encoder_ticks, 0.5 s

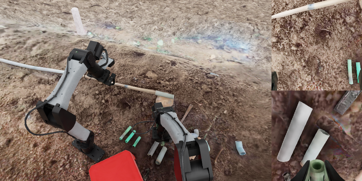R joints 42 100 73 -68 6 15, 228 -80 453, 1 -13 -99, 47 -87 12, 18. L joints 13 77 96 -82 5 11, 278 313 670, 45 1 -89, 2 -100 -1, 98. Camera -143 -142 1254, 56 35 -75, 53 -85 0
2531,3186,2882,1278,2117,2215,18,2193,2929,3143,1110,2104,2169,98

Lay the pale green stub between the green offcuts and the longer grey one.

2643,3206,2885,1308,2057,2527,11,2193,2929,3143,1110,2104,2169,98
